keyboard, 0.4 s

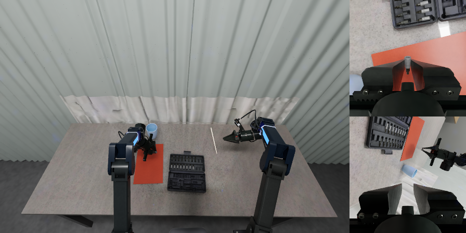R 290 777 523, -87 46 14, -48 -82 -31, 21. L -122 904 514, 42 90 8, -18 17 -97, 11. Camera 1016, 0 74 67, 100 0 0

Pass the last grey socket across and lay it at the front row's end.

R> a89 f17 w1 L> d65 r31 s6 i25 e30 l10 x11
